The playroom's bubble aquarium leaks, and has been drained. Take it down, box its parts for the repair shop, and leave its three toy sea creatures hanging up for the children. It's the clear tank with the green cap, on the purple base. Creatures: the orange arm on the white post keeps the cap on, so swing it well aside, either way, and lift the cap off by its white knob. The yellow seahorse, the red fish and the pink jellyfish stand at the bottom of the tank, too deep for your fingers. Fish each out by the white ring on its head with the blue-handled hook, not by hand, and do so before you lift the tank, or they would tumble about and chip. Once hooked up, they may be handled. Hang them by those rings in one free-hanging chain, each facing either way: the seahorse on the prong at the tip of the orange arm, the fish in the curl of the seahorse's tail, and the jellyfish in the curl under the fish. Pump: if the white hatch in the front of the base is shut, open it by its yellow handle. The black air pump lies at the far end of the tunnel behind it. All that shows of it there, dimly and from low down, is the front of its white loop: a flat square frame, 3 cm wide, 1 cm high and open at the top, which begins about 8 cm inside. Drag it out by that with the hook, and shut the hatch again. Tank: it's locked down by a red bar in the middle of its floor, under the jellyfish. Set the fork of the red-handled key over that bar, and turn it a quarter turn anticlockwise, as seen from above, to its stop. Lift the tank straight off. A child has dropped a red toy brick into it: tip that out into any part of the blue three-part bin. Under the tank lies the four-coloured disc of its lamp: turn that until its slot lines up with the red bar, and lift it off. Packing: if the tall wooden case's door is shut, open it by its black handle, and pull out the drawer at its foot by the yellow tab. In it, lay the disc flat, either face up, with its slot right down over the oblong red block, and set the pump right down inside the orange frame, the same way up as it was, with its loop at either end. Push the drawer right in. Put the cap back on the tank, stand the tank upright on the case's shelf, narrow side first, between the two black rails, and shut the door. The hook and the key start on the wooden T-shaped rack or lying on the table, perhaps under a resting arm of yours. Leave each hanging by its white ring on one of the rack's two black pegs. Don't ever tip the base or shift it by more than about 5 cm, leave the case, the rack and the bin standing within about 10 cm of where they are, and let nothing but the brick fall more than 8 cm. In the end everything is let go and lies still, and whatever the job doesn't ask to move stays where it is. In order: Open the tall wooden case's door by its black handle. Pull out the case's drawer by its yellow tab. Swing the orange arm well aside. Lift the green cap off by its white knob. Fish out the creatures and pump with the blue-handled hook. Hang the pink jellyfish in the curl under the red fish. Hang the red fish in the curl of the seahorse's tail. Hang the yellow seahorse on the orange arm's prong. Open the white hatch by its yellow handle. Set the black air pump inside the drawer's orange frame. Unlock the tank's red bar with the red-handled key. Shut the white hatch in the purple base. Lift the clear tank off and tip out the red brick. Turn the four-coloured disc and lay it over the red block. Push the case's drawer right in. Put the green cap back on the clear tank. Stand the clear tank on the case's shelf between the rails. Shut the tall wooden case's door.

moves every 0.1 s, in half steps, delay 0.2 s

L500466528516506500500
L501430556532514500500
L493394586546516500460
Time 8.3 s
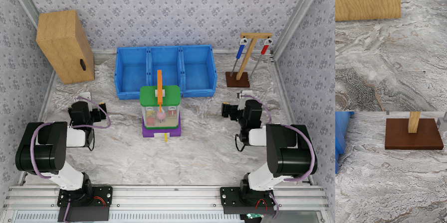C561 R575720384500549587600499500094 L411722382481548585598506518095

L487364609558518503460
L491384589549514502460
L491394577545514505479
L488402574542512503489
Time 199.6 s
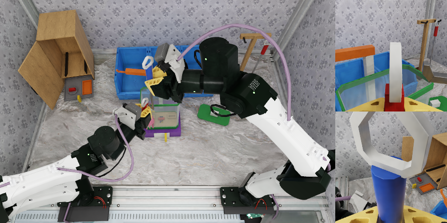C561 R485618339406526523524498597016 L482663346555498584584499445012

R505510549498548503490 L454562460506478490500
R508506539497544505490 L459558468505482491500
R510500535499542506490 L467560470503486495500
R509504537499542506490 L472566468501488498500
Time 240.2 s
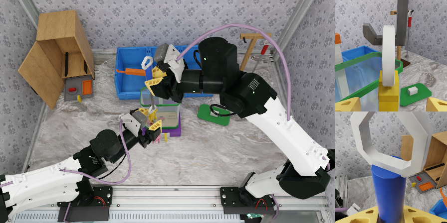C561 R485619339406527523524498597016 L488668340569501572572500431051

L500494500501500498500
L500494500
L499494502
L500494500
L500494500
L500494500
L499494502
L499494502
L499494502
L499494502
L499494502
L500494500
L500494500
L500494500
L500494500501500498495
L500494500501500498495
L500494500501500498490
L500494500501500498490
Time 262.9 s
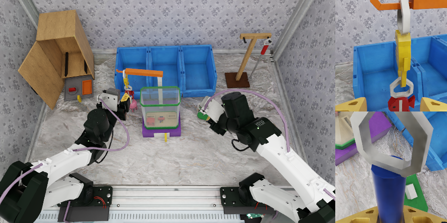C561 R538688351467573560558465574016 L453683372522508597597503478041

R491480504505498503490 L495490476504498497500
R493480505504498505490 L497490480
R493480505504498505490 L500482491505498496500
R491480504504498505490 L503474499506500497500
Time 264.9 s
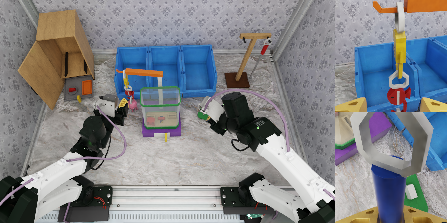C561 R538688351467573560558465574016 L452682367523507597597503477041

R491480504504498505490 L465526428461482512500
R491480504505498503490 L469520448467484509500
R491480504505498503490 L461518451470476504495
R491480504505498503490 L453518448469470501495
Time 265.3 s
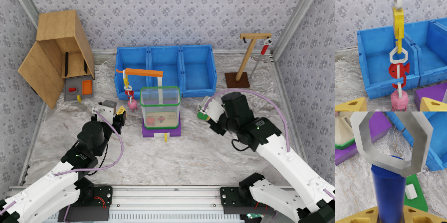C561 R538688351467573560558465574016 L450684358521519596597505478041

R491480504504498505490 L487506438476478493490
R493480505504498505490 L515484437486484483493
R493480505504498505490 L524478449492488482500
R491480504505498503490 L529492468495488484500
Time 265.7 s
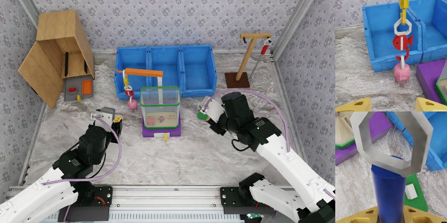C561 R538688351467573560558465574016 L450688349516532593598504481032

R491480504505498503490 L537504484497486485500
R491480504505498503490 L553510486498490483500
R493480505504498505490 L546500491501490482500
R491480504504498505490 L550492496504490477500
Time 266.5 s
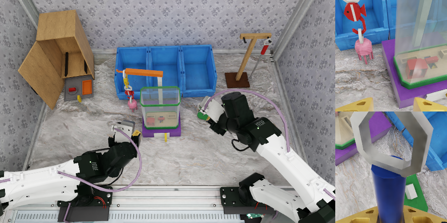C561 R538688351467573560558465574016 L467698340522541588597500476030

R493480505504498505490 L566488496505492475500
R493482505504498505490 L577500493503494479500
R491480504504498505490 L565496495505494480500
R491480504505498503490 L565498495504494481500
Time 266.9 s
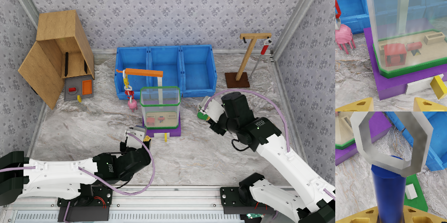C561 R538688351467573560558465574016 L476705337523545586597500474030

R491480504505498503490 L565496495505494482500
R491480504505498503490 L570502494506494485500
R493480505504498505490 L560500495505494487500
R493480505504498505490 L545488498506492485500
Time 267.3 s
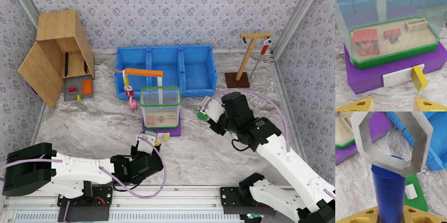C561 R538688351467573560558465574016 L485712335525547585596500472030

R491480504504498505490 L537484500506492485500
R491480504505498503490 L535484499507494488500
R491482504505498503490 L533490498508494491500
R493480505505498503490 L531488499507494492500
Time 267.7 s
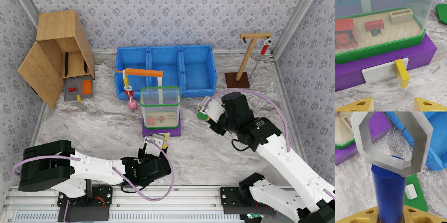C561 R538688351467573560558465574016 L490715334526548584596499472030

R493480505504498505490 L528484500508494491500
R491480504504498505490 L517484503507494492500
R491482504505498503490 L508486502505494496500
R491480504505498503490 L503490502504494497500
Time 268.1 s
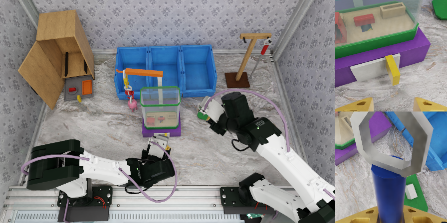C561 R538688351467573560558465574016 L493717333526549583596499471030

R491480504505498503490 L501492503503494499500
R491482504504498505490 L501492503503496499500
R493480505504498505490 L502492501503496499500
R491480504504498505490 L502492501
R491480504505498503490 L502492501503496499500
R491480504505498503490 L501492503503496499500
R493480505505498503490 L502492501503496499500
R493480505504498505490 L502492501503496499500
R491482504504498505490 L502492501503496499500
R491480504505498503490 L501492503503496499500
R491480504505498503490 L501492503503496499500
R493480505505498503490 L502492501
R493480505504498505490 L502492501
R491480504504498505490 L501492503
R491480504504498505490 L514502515504500497500
R491480504505498503490 L526512528503504495500
R491480504505498503490 L527522538503504495500
R491480504505498503490 L522526542503504495500
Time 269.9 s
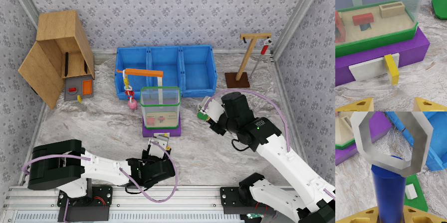C561 R538688351467573560558465574016 L494718334526549583596499471030

R493480505504498505490 L520524539503504495500
R493480505504498505490 L516522532503506495500
R493482505504498505490 L512518527502506497500
R491482504505498503490 L508514523
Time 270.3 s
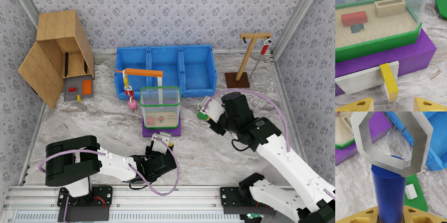C561 R538688351467573560558465574016 L496723340526549583596499471030

R491482504505498503490 L506514517503502499500
R493482505505498503490 L503514515
R493482505505498503490 L501516514501500503500
R493482505504498505490 L501510514
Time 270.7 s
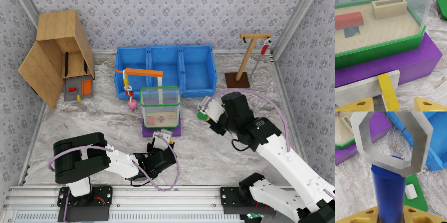C561 R538688351467573560558465574016 L497725343527548583595498470030

R493482505505498503490 L503502511
R493482505505498503490 L506492506504498497500
R493482505505498503490 L506490506
R493482505505498503490 L506490506
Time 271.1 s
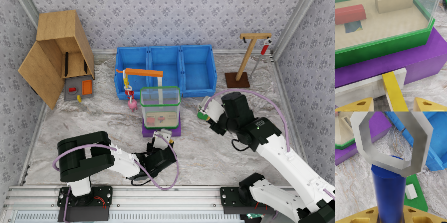C561 R538688351467573560558465574016 L496727344525549583596500471030

R493480505505498503490 L506490506
R493482505505498503490 L506490506
R493482505505498503490 L506490506
R493482505505498503490 L505490507
R493482505505498503490 L506490506
R493482505504498505490 L506490506
R493482505504498505490 L506490506
R494482503505498503490 L506490506
R495484504 L506490506
R495484504 L506490506
R495484504 L505490507
R495484504 L505490507
R495484504 L506492506
R495486504 L506492506
R496488503 L504492505
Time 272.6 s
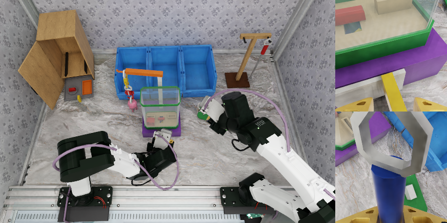C561 R538688352467572561558465573016 L496727344526549583596500471030

R497492501 L504492505
R497494501 L504492505
R497496501 L504492505
R497496501 L504492505
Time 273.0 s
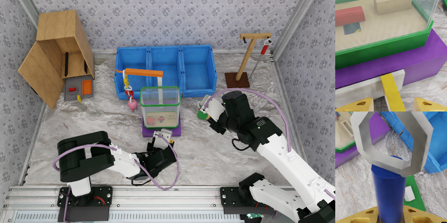C561 R537687352467572561558465573016 L497727345526549583596500471030

R497496501 L504492505
R497496501 L504492505
R497496501 L503494504
R497496501 L503496504
R497496501 L503496504
R498496499 L503496504
L503496504
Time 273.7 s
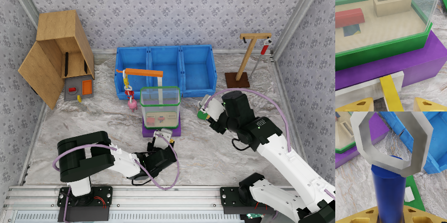C561 R537686352466571562558464573016 L497727345526549584596499471030

L503496504
L501496503
hold
hold
L499500502500500500495
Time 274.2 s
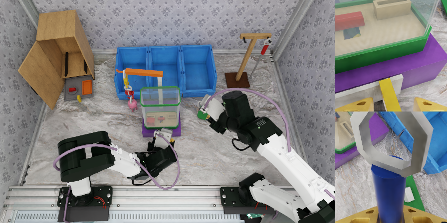C561 R537686352466571562558464573016 L497726345525548584596499472030

L499500502500500500495
L500500500500500500495
L500500500500500500495
L500500500500500500495
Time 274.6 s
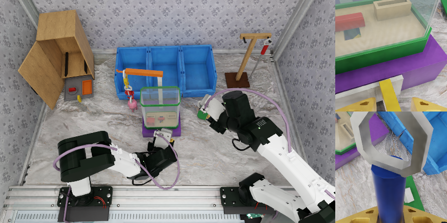C561 R537686352466571562558464573016 L497726345525547584596499472026

L500500500500500500495
L500502500500500500495
L500502500500500500495
L500500500500500500495
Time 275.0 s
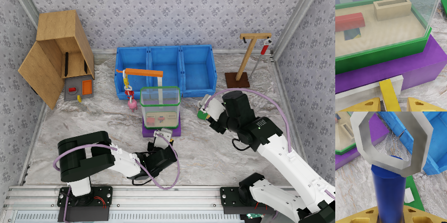C561 R537686352466571562558464573016 L497726345525547584596499472019

L501500498500502500495
L503500499500502500495
L501500498500502500495
L501500498498502499495
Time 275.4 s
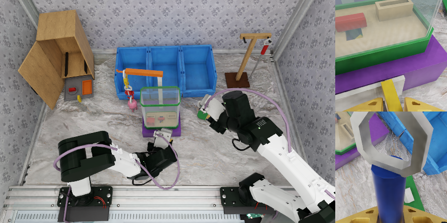C561 R537686352466571562558464573016 L497726345525547585596499472015

L503500499498502499508
hold
hold
hold
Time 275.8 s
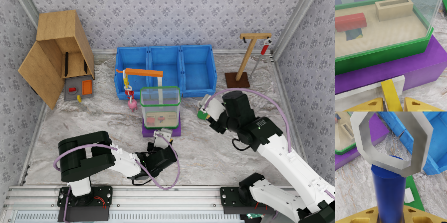C561 R537686352466571562558464573016 L497726345525547585596499472015

L507500488496520500500
L513500477493536501500
L506502469492548502500
L502502464489554503500
L499502461488554505500
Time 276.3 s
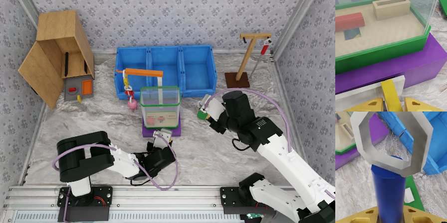C561 R537686352466571562558464573016 L497726345529548583594500467015

L496504459490554506500
L491504458490554506500
L490506457492554507500
L483510456491552509500
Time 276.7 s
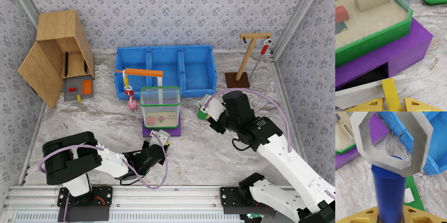C561 R537686352466571562558464573016 L495726341545552573585500448014

L479514456490552510500
L473518455489552512500
L465526453487552515500
L462526453486552517500
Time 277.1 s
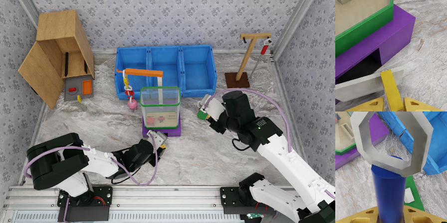C561 R537686352466571562558464573016 L492726338557556560572500431013

L462526453487552515500
L462522458488550514500
L463520461489550512500
L467510470491548511500
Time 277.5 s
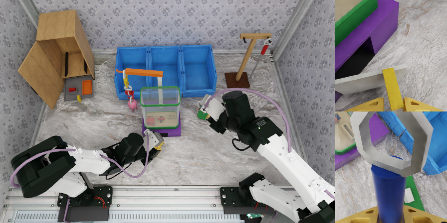C561 R537686352466571562558464573016 L489726336566560545556500417013

L472500477495548509500
L474498481495546509500
L474496485496546507500
L473496487496544507500
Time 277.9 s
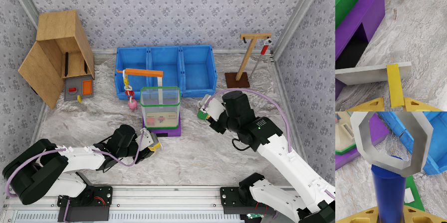C561 R537686352466571562558464573016 L484727335571564529538499408013

L472498489496544507500
L474498492496544507500
L477496496497544505500
L480492503498540503500
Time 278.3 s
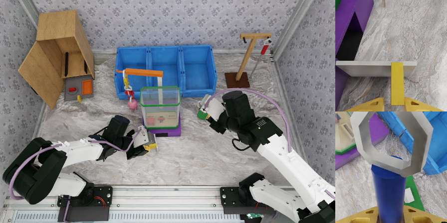C561 R537686352466571562558464573016 L479727335572568515521499402013

L482490508501534503500
L488488509503526499500
L493486512504518497500
L498484515503514495500
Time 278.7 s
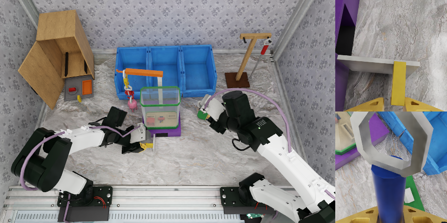C561 R537686352466571562558464573016 L476727337571571501504497400013

L501482519503510495500
L502480522504508493500
L504484518506504494500
L506488517508502493500
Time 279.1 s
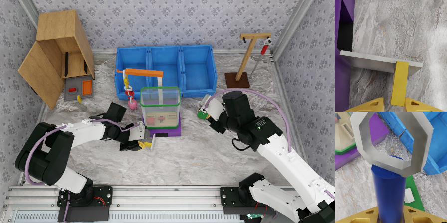C561 R537686352466571562558464573016 L474727338569572496498497400013

L508486514508500493500
L508486514508500493500
L508486514508500493500
L507486516508500493500
L508486514508500493500
L508488514507500492500
L508488514507500492500
L508488514508500493500
L508486514508500493500
L508488514508500493500
L508488514508500493500
L508488514508500493500
L508488514507500492500
L506486517507506495514
L503488520505510498510
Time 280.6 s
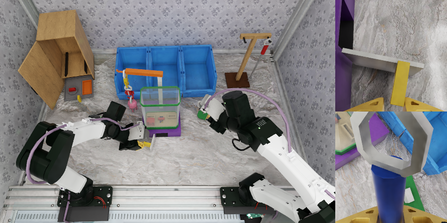C561 R537686352466571562558464573016 L474727338568573495497497400013

L502488522503512499500
L500488521501510498500
L500492509498506499500
L500494496495504497500
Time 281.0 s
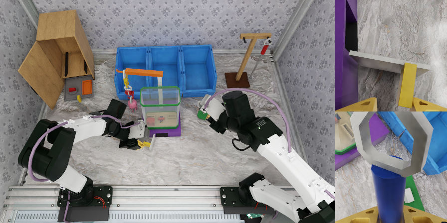C561 R537686352466571562558464573016 L474727340567574494493498400025

L497470494496502495500
L490444494496502495500
L487422495498502495500
L486404492500502491500
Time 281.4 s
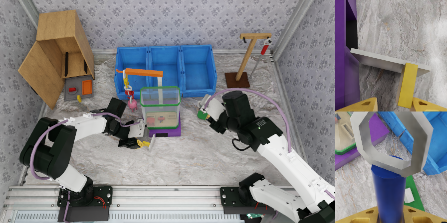C561 R537686352466571562558464573016 L473727340566574493492498400024

L491410491501502489500
L491430475493504492500
L491474454481504496500
L494498449476504498500
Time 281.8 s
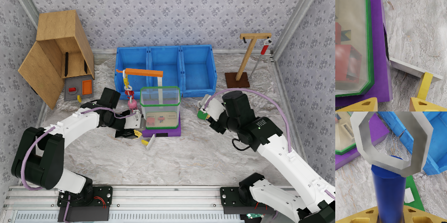C561 R537686352466571562558464573016 L472713347569573503493511401024

L496506450475504500500
L497506452476504498500
L497506452476504498500
L497504452478504499500
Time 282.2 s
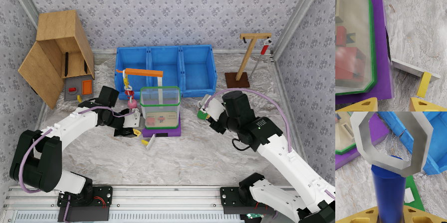C561 R537686352466571562558464573016 L471712347569573503493511401024

L497504452478504499500
L497506452478504499500
L497504452478504499500
L497504452478504499500
L497504452478504499500
L497506452478504499500
L497506452478504499500
L498504455479504497500
L497504457479502497500
L497504457480504498500
L498504458480504498500
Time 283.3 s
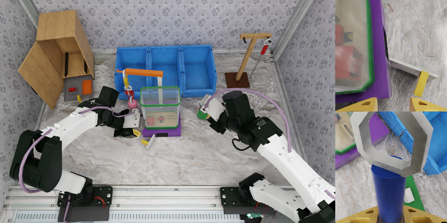C561 R537686352466571562558464573016 L471712346568573502493509401024

L498504458480504498500
L498504458480504498500
L498502458480504498500
L498502458480502498500
L497502460480502498500
L497502460481502496500
L497502460481502496500
L497502460481504496500
L500502459481504496500
L500502459481504496500
L486506430479504504500
L474508403475506511500
L463512378474506518500
L466516394474506518500
L470500419488514521506
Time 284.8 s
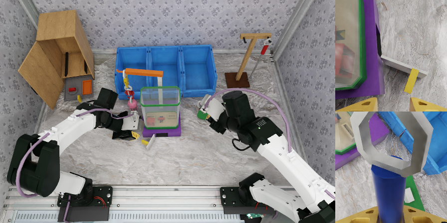C561 R537686352466571562558464573016 L469711342567574501493508401024

L471482442501520526506
L466468446514526533500
L464454450521530537500
L457458446520530539500
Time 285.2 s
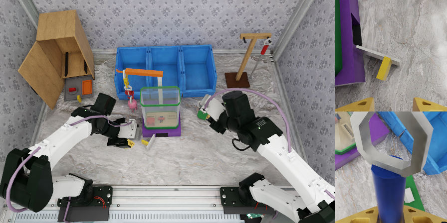C561 R537686352466571562558464573016 L466710335560580501487511401029

L450468442517528544500
L446474440514526545500
L445474442516524546500
L444472445516524546500
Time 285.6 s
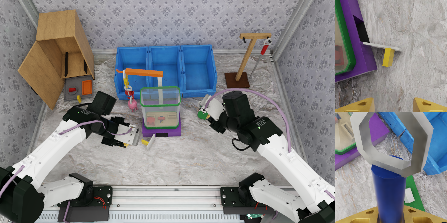C561 R537686352466571562558464573016 L463701333548587510471526408029

L443472447516522546500
L442470452517522547500
L440472455519520547500
L444472461520518546500
